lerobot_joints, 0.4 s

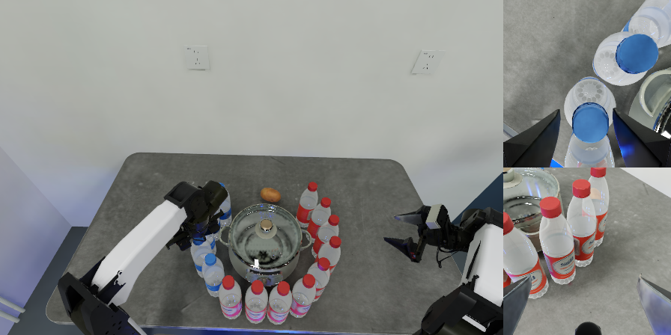R joints -36 94 92 -88 -57 -92, 321 -358 256, 48 69 -55, 81 -58 -1, 87. L joints -29 91 94 -87 -16 -69, 278 199 220, 19 19 -96, 64 -77 -2, 43. Camera -89 26 890, 70 3 -71, 6 -100 1
{"right_j1.pos": -36.0, "right_j2.pos": 94.2, "right_j3.pos": 91.7, "right_j4.pos": -87.8, "right_j5.pos": -57.4, "right_j6.pos": -92.0, "right_grip.pos": 99, "left_j1.pos": -29.5, "left_j2.pos": 90.6, "left_j3.pos": 93.6, "left_j4.pos": -86.9, "left_j5.pos": -16.2, "left_j6.pos": -68.6, "left_grip.pos": 49}

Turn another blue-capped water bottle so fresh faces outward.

{"right_j1.pos": -36.0, "right_j2.pos": 94.2, "right_j3.pos": 91.7, "right_j4.pos": -87.8, "right_j5.pos": -57.4, "right_j6.pos": -92.0, "right_grip.pos": 100, "left_j1.pos": -29.8, "left_j2.pos": 95.1, "left_j3.pos": 105.4, "left_j4.pos": -94.7, "left_j5.pos": -19.3, "left_j6.pos": -75.9, "left_grip.pos": 55}
